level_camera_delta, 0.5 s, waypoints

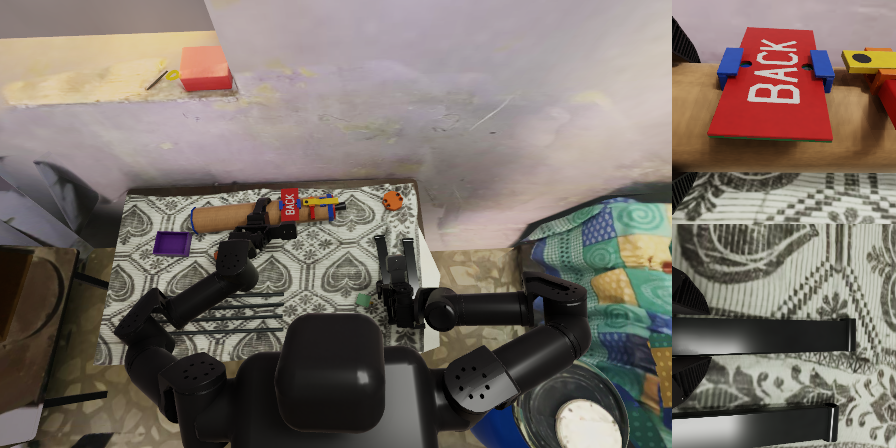R 158 1139 226, -6 90 44, 99 1 12, 35. L -227 1102 455, 8 74 67, 7 66 -75, 78. Camera 1153, -1 94 35, 100 1 0

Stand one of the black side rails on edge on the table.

R502502500500500499482 L516516493507499500517
